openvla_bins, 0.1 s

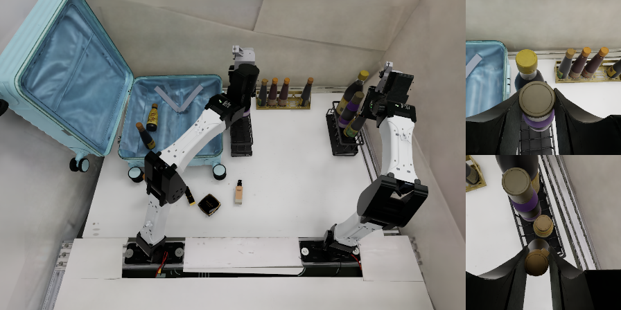R 471 -157 892, 24 -33 91, 95 26 -15, 24. L 36 -254 877, 7 -71 70, 100 4 -6, 33. Camera 953, -1 -50 -87

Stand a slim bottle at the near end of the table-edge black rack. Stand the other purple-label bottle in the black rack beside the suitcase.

128 128 128 128 128 128 0 128 128 128 128 129 128 0
